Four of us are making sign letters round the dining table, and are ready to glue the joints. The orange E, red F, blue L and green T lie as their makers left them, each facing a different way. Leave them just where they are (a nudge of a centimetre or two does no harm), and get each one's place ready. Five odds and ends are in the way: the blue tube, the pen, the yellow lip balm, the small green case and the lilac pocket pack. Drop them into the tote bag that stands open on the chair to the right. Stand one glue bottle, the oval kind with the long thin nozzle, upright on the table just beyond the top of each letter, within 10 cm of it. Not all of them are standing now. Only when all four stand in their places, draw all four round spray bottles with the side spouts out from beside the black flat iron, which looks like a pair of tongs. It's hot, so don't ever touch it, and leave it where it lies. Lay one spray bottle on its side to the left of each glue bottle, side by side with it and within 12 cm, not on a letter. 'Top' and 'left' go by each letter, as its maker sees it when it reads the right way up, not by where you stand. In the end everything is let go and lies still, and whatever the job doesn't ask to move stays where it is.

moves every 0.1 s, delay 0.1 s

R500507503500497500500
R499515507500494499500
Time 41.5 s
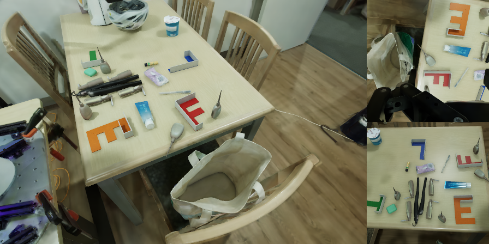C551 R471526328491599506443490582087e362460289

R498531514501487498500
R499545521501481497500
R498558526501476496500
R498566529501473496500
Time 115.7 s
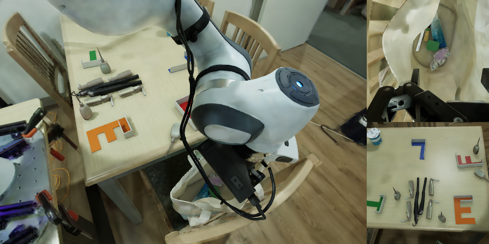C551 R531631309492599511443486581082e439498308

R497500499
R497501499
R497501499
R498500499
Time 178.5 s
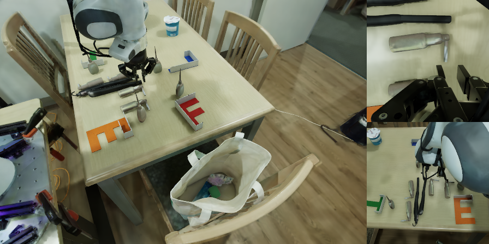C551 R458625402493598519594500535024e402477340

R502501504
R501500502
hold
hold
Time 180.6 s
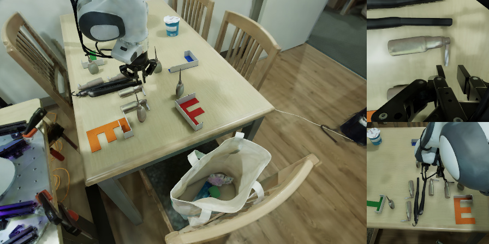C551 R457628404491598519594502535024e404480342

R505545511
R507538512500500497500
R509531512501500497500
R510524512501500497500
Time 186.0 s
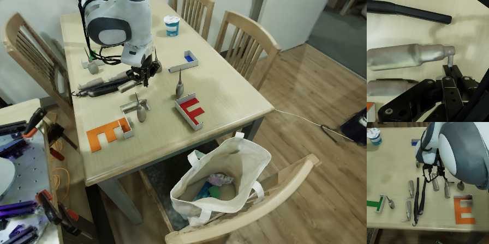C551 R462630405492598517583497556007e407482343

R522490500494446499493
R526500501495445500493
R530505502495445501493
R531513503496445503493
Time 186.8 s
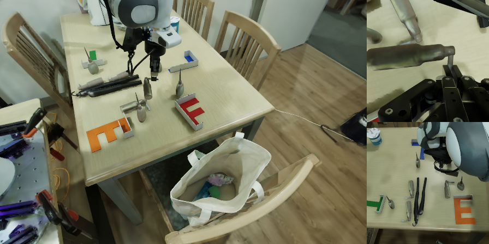C551 R473626405483599498481499598007e414488343

R521543505497473504493
R516542504497484503493
R512538503497491502493
R510530502497496501493
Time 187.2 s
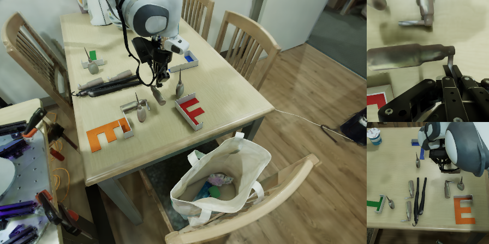C551 R475635406482598494461499592007e419495346

R510524502498498500493
R510518501
R511515501
R511513501
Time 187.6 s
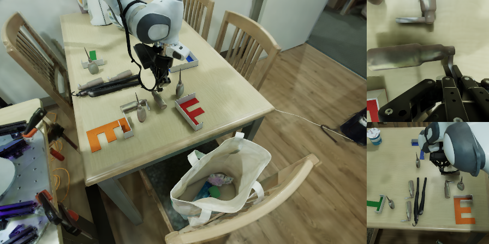C551 R475640406480598493460499591007e421500348

R511513502
R510512501498499499517
R510511501498499499517
R510511501498499499516
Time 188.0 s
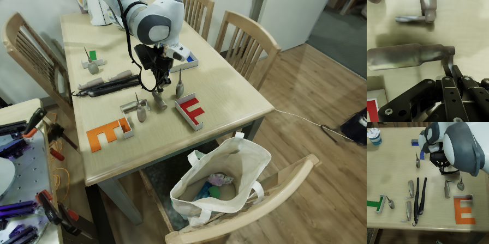C551 R475641406480598493460499591011e421500348

R510511501498499499508
R509511501
R507510500
R505507500
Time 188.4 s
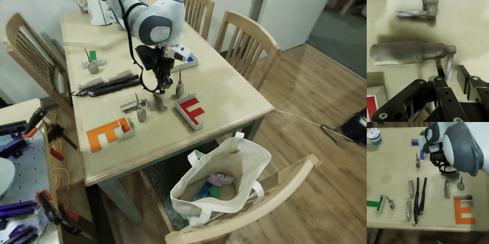C551 R477642406481598492458500591024e422502348

R502503500
hold
R498497500
R498496499
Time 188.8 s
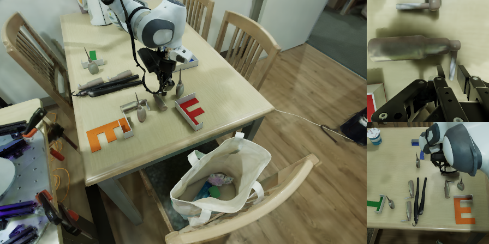C551 R478644406482598491458500591024e423504349

R498497499
R498498498
R498498498
R498498498
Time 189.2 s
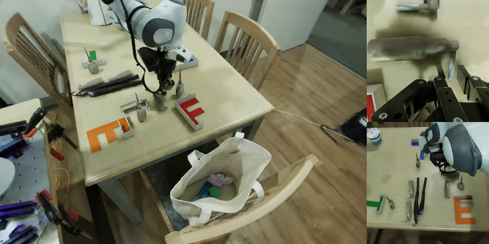C551 R478644407481598491459501591024e423504349

R499498499
R499498499
R499498499
R499498499
R499498499
R499498499
R498498498
R498499498
R498500498
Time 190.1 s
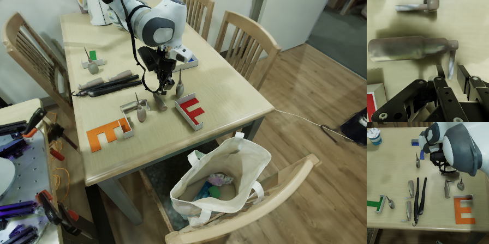C551 R478644407481598491459501591024e423504349

R498500498
hold
hold
hold
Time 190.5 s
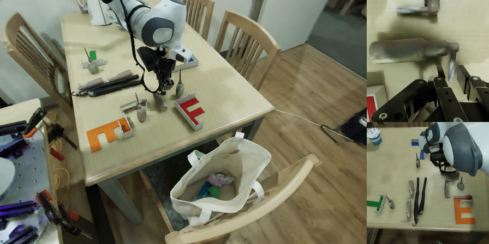C551 R478644406481598490459501591024e423503349

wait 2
R501501501
R503490502
R505480503
R497469505502495500500
R488463505502491500500
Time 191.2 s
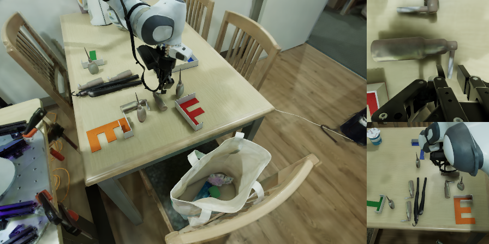C551 R478641407482598491459501591024e422502348

R464467505503481500500
R444473504505472500500
R429481504505466499500
R424486504507463498500
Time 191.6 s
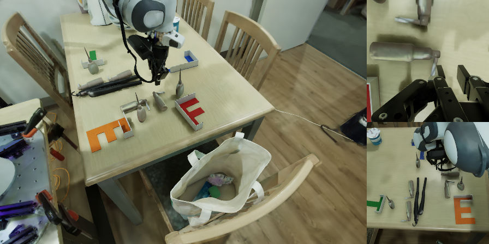C551 R469632410483598491444498583024e417494346

R424489503507462498500
R426489502507462498500
R428488502507462497500
R430487503507462497500
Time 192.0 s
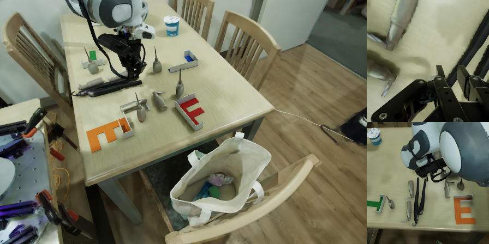C551 R445629413488599491418495557024e408484344

R430486504507462497500
R431486505506462497500
R432486506506462497500
R432486508506462497500
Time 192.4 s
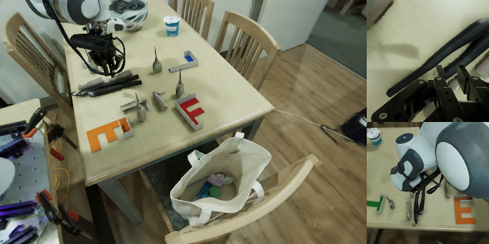C551 R422626414493599491403495523024e399478342

R433486509505462497500
R433486510505461497500
R437487511504463498500
R440489511504465498500
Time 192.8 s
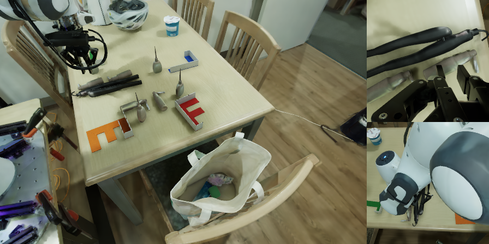C551 R399623416499600492401498485024e390473341

R455495511503472499500
R467501510503478499500
R484508510503486500500
R495512510503492501500
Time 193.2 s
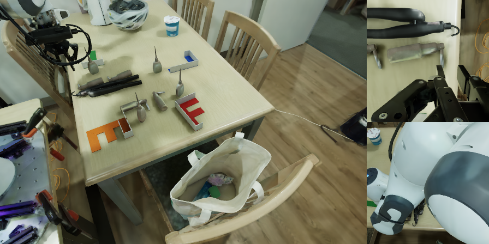C551 R384622416503600493409500460024e385472341

R501511510503495501500
R503510511502497501500
R503508512502498502500
R502506513502498502500
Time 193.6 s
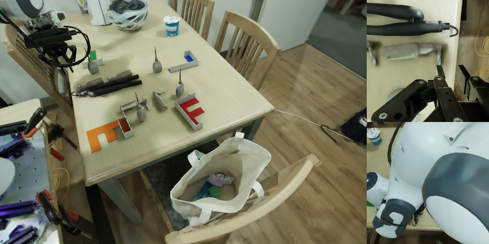C551 R383624415504600493410501456024e385472342

R501505514503498502500
R501505514503498502500
R501505512
R501504509
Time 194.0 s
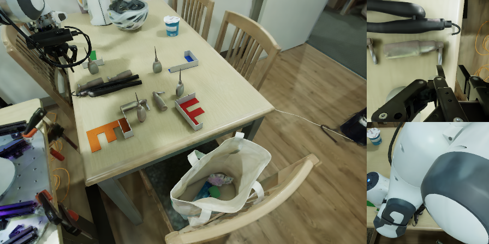C551 R383624417503600495411501455024e385473342

R500502507
R499501505
R499499502
hold
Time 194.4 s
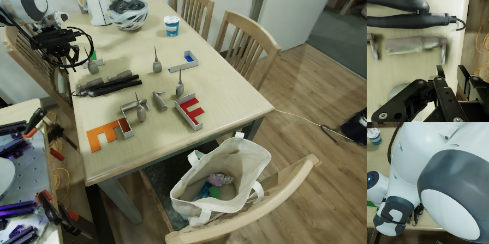C551 R384625419503600496411500454024e386474344

R499498499
R500499498
R500499498
R500499498
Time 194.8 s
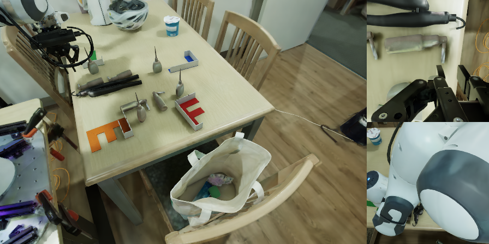C551 R383625419502600496411500454024e386474344

R500499498
R500499498
R500499498
R500499498
R500499498
R500499498
R500499498
R501499498
R501499498
R501505498
R501512498
R501527497
R500540499
R500546500
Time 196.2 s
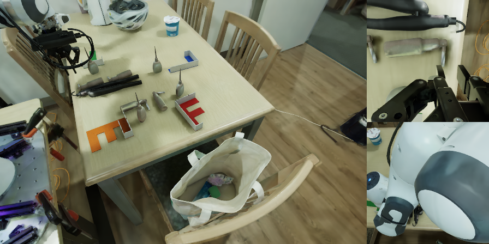C551 R384629418503600495411500454024e386476346

R499547502
R499540505
R499533509
R499525511
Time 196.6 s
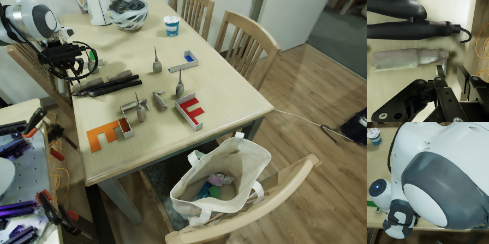C551 R384640415502600494412499453024e388481352

R499520511
R499515510
R499511509
R499508509
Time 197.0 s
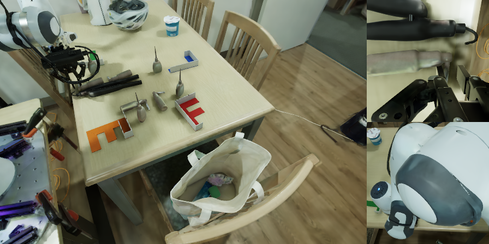C551 R384643416502600494412499453024e388483355

R499507509
R499507508502502499495
R499507507501502499495
R499507506501502499490
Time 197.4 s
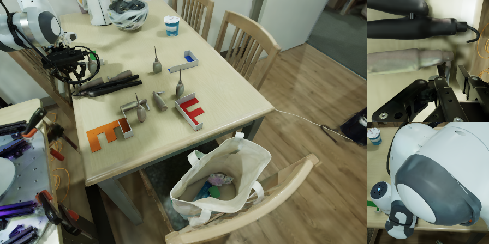C551 R384643417503600495412500453018e388484355

R499505505501502500494
R500503503500501500491
R501501501500500500495
R501499500500500500488
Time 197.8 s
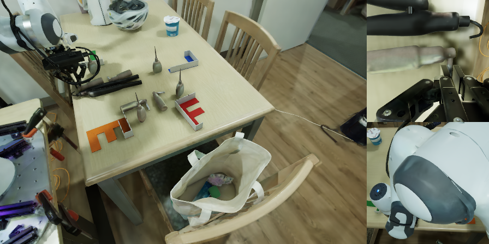C551 R384645418503600495411500455010e388485356

R501498499500500500492
R501498499500500500493
R501498499500500500493
R500498500500500500493
R499498501
R499498501
R499498501
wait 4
R497496503
R496493506
R494484509
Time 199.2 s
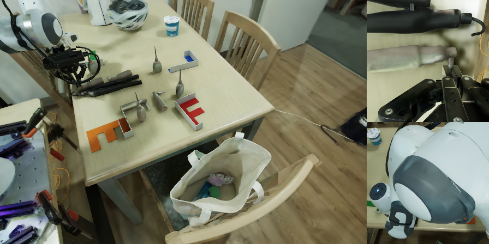C551 R384644419503600496411501454007e388485356

R493475510
R503464509
R514455507498502500493
R541455505498503500493
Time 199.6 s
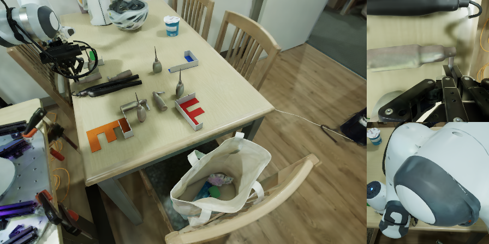C551 R382639424503600497411501455007e388483355

R563460502498503500493
R580471500498503501493
R587481499497503501493
R587490500497503502493
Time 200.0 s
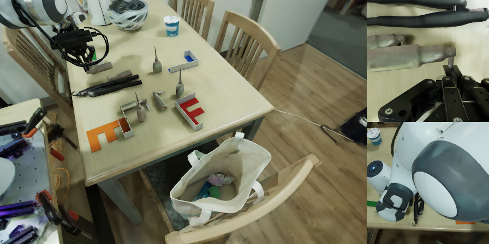C551 R400628426504600497408503460007e392479348

R586495502497503502493
R584502505498503503493
R584508507498504503493
R584515509498504504493
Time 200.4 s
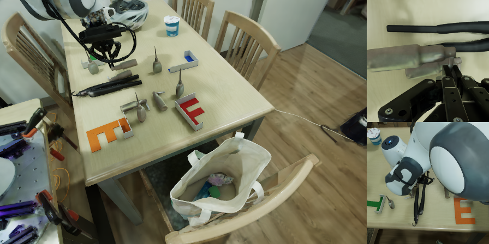C551 R428624426505600497406504466007e400480345

R585520510498503504493
R577526511498503504493
R570531511498502504493
R549537510499501504493
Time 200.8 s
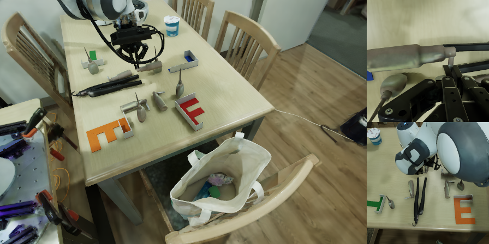C551 R454627427505600496404504471007e410488347

R532540509499500504493
R515538507499499504493
R505533506499498503493
R502526505499498503493
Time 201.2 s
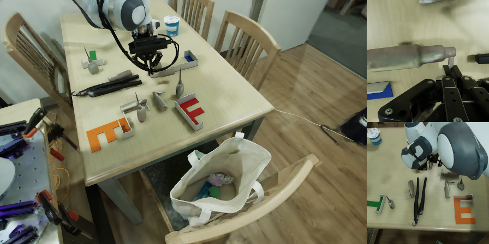C551 R464637428504600495403502474007e417498350

R501520504500497502493
R502514504500497501493
R501511503500497501493
R502509503500497501493
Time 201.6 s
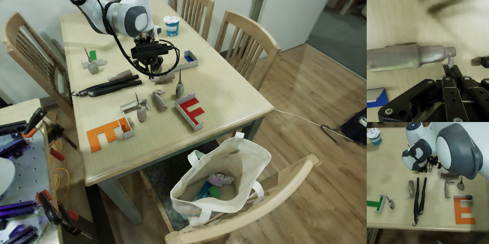C551 R464642428502600494403501474007e419502352

R502509503
R502508502500497501517
R502508501500497501517
R502507501500497501516
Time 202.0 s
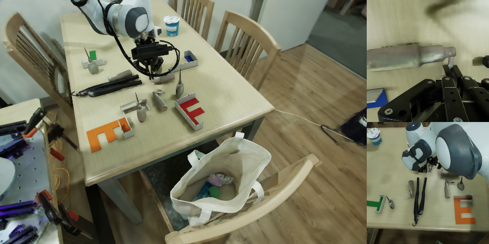C551 R464642429502600495403501474011e419502352

R501506501500497501508
R501506501
R501506501
R500506501
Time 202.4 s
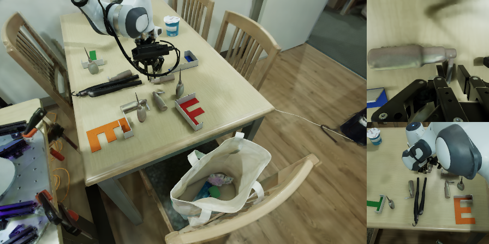C551 R464643429502600495404501473024e419503352

R500505502
R499503502
hold
hold
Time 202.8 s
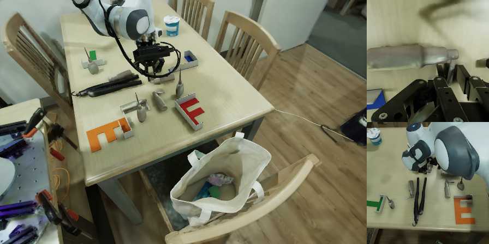C551 R464644429501600494404500471024e419504353

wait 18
R500490499
R500481500
R493468500
R486458499500499500500
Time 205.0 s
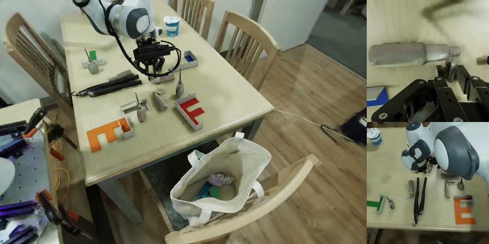C551 R465642431502600496404501472024e418502352

R462458497499496501500
R442463495498494501500
R423469493497492501500
R414473492497491501500
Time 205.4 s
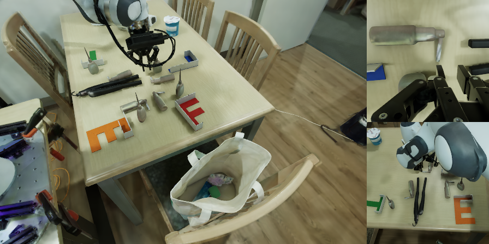C551 R457632433502600498405501468024e414495350

R411474492497491500500
R413474492498491499500
R423476492499493498500
R432478492500493498500
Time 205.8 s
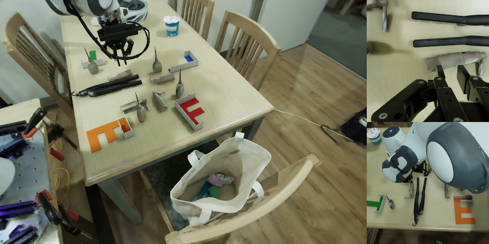C551 R427625434501600495410499456024e403485349

R452488492500495498500
R468497493500497498500
R485506494
R495511496
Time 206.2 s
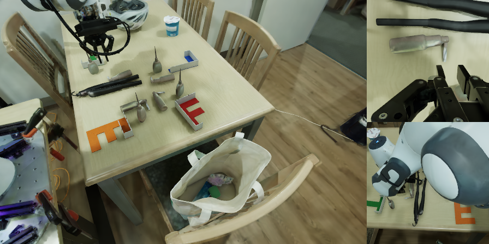C551 R415623433501600495412498452024e397481348

R500509498
R501506500
R502505502
R502504503
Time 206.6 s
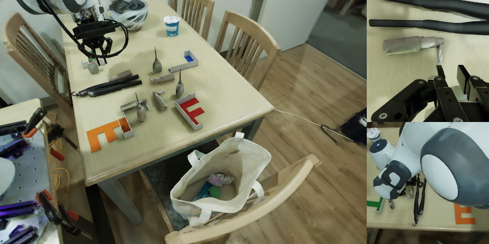C551 R413624431501600495413498451024e397481348

R502504503
R502504503
R501504502
R501503502
R500502501
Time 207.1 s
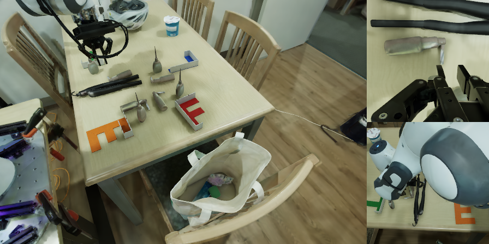C551 R414625432503600495412500452024e397481348

hold
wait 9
R501506501
R501513500
R501528500
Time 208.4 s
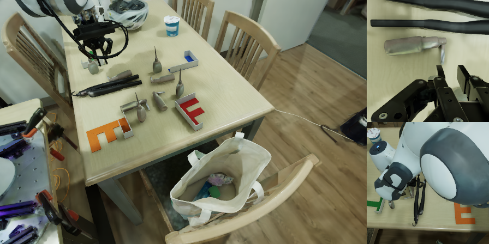C551 R414625432503600495412500452024e397482349

R501540500
R501545500
R500544501
R501536502
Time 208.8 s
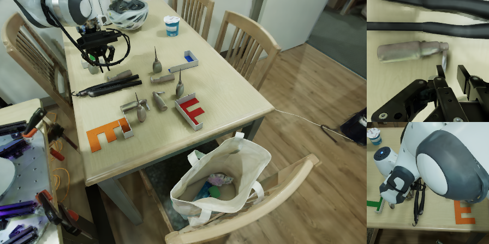C551 R414636431503600495412500452024e400487353

R501527503
R502519504
R502514504
R501509503
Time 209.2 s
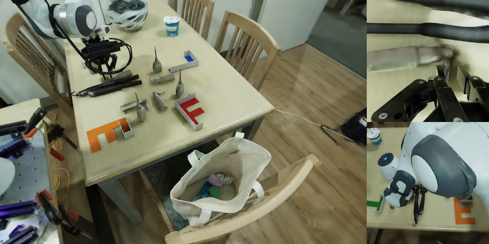C551 R414643431502600495412499452024e401491356

R501505503
R501503502
R501502502
R501502501500500499495
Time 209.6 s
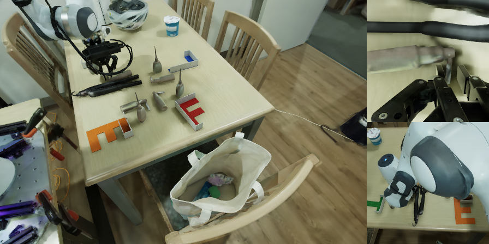C551 R414644431502600495412500452024e401492357

R501502500500500499495
R500502500500500499490
R500502501500500500494
R500501500500500500491
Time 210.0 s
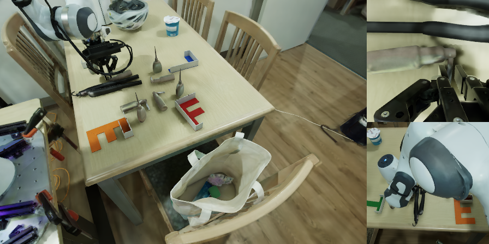C551 R414644431503600495412500452012e401493357

R501500500500500500495
R501500500500500500488
R500500500500500500492
R500500500500500500493
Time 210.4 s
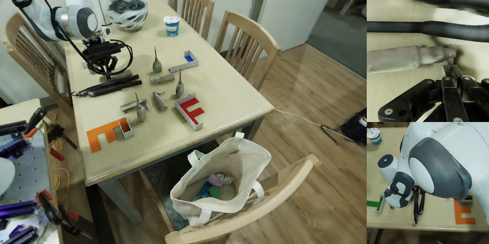C551 R414644431503600495412500452007e401493358

R500500500500500500493
R499500501
R499500502
R499500502
R499500502
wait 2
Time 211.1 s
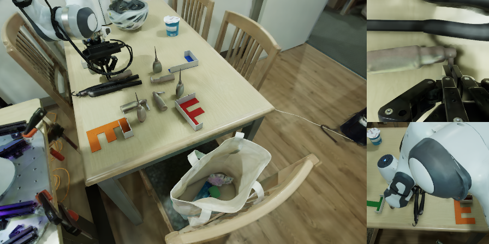C551 R414644432503600495412501452007e401493358

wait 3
R498497503
R496494506
R494484509
R492475511
R491465509499493501493
R492457506498485501493
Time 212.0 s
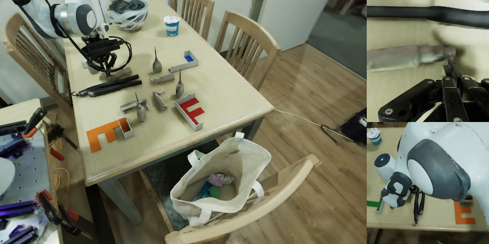C551 R413642436504600497413502451007e400493358

R494463500498470501493
R497473495498458501493
R500484491498450501493
R501492487497446501493
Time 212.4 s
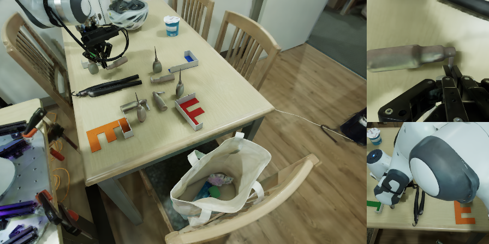C551 R411634440505600499430503429007e399489356

R501495486497443501493
R499496488497442501493
R498498490498445501493
R497500491498449501493
